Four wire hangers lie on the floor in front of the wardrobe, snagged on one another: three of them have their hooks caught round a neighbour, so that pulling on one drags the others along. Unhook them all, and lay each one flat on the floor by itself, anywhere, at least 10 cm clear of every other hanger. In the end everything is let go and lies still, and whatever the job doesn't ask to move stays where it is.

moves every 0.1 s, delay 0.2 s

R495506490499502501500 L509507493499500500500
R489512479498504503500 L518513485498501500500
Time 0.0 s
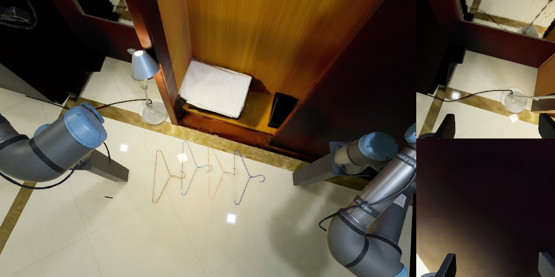C573 R683680355483546587599508515087 L337683415502588548600498500087

R479524463496508504500 L533524472496502501500
R474531454494510505500 L541530465495503501500
R467538449493514505500 L549536460494503501500
R465540449493517506500 L551537459494502500500
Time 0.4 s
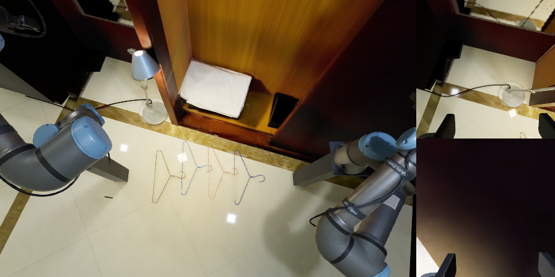C573 R678686346487549586599513508087 L345688408502590545600499499087

R462544453492520505500 L552538457494502501500
R460545456491521505500 L552538457494503501500
R457547461489523504500 L551538457494503501500
R455548464488524503500 L551538458494503500500
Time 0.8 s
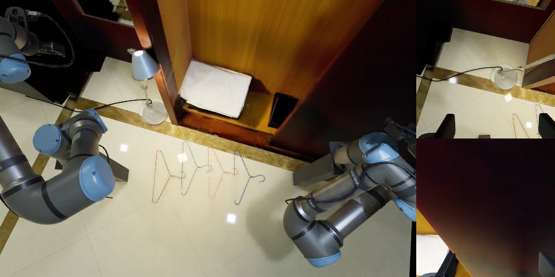C573 R664701329501557582597520485087 L363702392502593537600499496087

R453550470487524502500 L551538457494503501500
R452551473487524502500 L551537457494503501500
R450553477486524503500 L551537457494503501500
R450553478486523503500 L551538458494502500500
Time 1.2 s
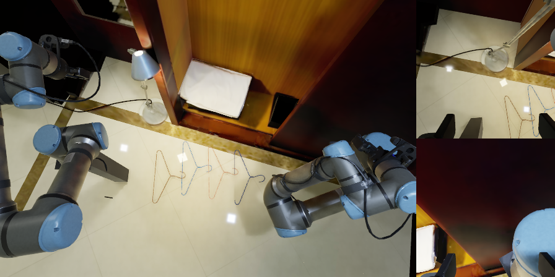C573 R647719316522569569586520453087 L382717375502595530600500492087

R449553481485522504500 L552539458494503501500
R449553483485522504500 L551538458494503501500
R448554485484522505500 L551538457494503501500
R447554486485521505500 L551538457494502501500
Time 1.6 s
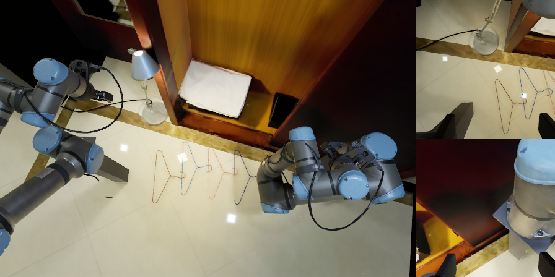C573 R628739309535581547567513427087 L400731358502597522599500488087

R447553487485520506500 L551539457494502501500
R446553488486520506500 L551539458494503501500
R447553489486519507500 L551539457494503501500
R446553489487518507500 L551539457494503501500
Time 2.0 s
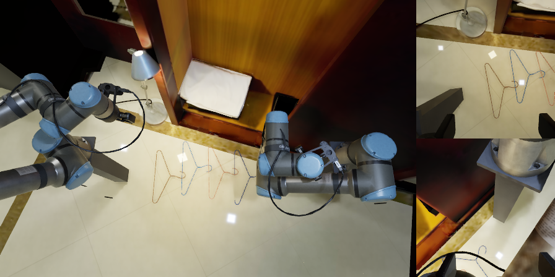C573 R608759305537591520545501411087 L418745342501599515599501485087

R447554490489517507500 L552538457494503501500
R447554491490517507500 L552537458494503500500
R449556492492516507500 L549535460494502500500
R450557493494515508500 L545532462494502500500
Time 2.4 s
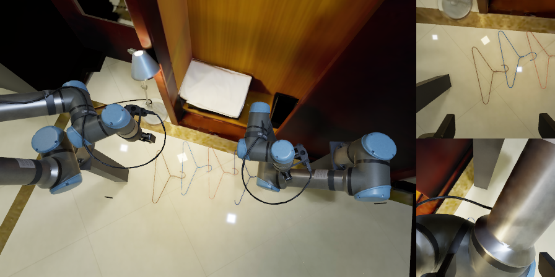C573 R588779301530595497524490403087 L437759326500600507598501481087

R452559494497513508500 L534524472496502501500
R453560495499512508500 L525517480497502500500
R454561497503511507500 L512508491
R455562499505510508500 L506503496
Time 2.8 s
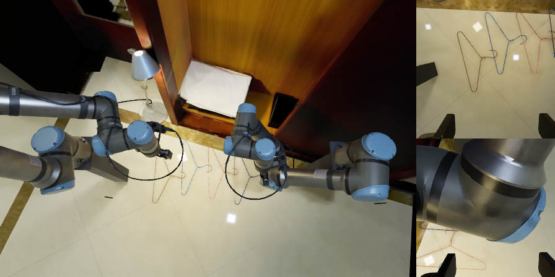C573 R572798300519597487509485401087 L450769313500600501598500479087

R458557502508509508500
R460553503509508509500
R469539502508506507500
R478528502506505505500
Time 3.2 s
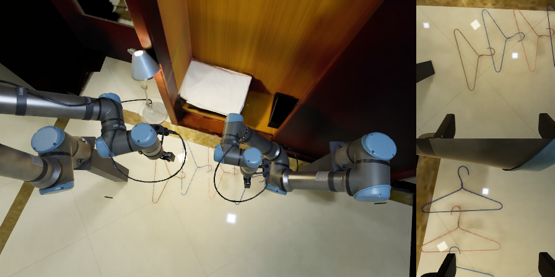C573 R553822300506600493495493400087 L453771311500600500598500478087

R490513501503502502500
R496506501
R500501500
hold
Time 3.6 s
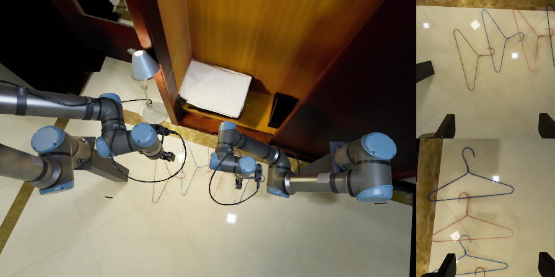C573 R546831301500600500490500400087 L453771311500600500598500478087

hold
R500500500498497499500 L499512500500503500460
R500500499495493497500 L498525501500506501460
R501500499493490496500 L495547502500512501460
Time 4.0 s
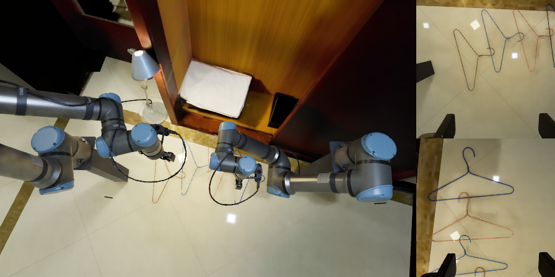C573 R546832301500600500491500400087 L453772311500600500597500478087

R500499500493490496500 L495559504500516501460
R500498500493490496500 L493570505500519501472
R499498500493490496500 L494572505500519501481
R499498500493490497500 L493574505500519501492
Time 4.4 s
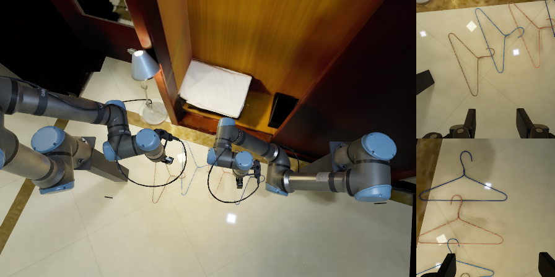C573 R546832301505600492503492400087 L453789312500600500593500462041

R499498500494491497500 L493574504499519501500
R499498500496495498500 L492573504499520501500
L492573504499520501500
L492574505500520501500
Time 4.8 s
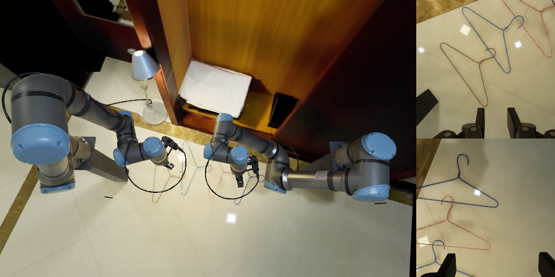C573 R546832301511598484514483402087 L451815313499600500581500441027

L494574505500519501500
L494574505500519500500
L494573505500519500500
L493573505500520501500
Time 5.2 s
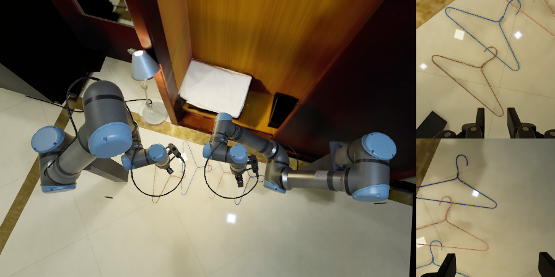C573 R546832301512598484514482403087 L449843315498600499563501422027

L493573505500520501500
L493573505500520501500
L493573505500519501500
L494573504500519501500
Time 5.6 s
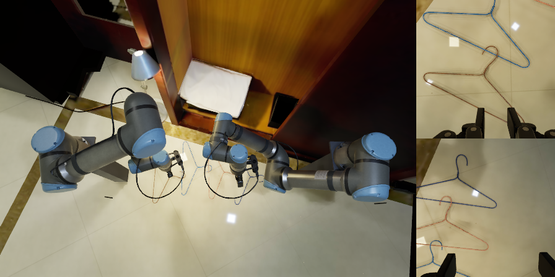C573 R546832301512598484514482403087 L447870317498600500541501409027

L493573504499519501500
L493573505499520501500
L493573505500520501500
L494568504500518500500
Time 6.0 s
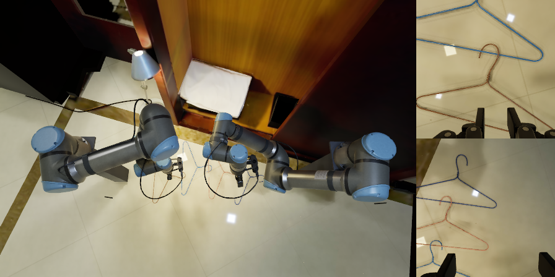C573 R546831301512598484514482403087 L445897318497600500517500401027

L494563504500517500500
L495546503499512500500
L496534502500509501500
L497515501500504501500
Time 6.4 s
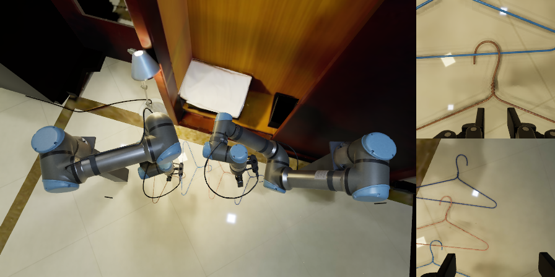C573 R546831301512598484514482403087 L444921320497600500494500400027

L498507501
hold
hold
hold
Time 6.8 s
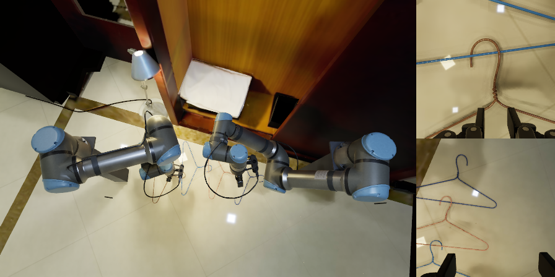C573 R546831301512598484514482403087 L443927320497600501488500401027

L499510499
L499521499
L500532498
L500535497
L500531497
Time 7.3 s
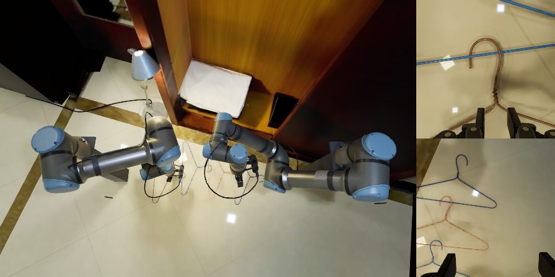C573 R546831301512598484514482403087 L443932320497600500488500401027

L499526498
L499520499
L499518499
L499510499
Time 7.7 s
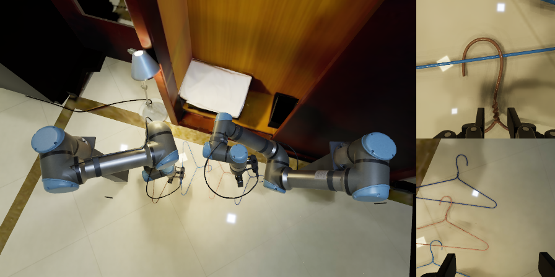C573 R546831301512598484514482403087 L443943319497600501488500401027

L499504499
hold
hold
L500501499500500500472
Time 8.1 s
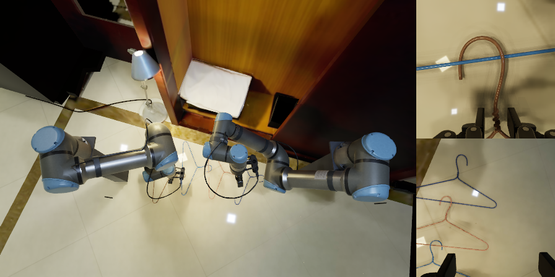C573 R546831301512598484514482403087 L443946319496600500488500401027

L500501499500500500472
L500501500500500500473
L500501500500500500488
hold
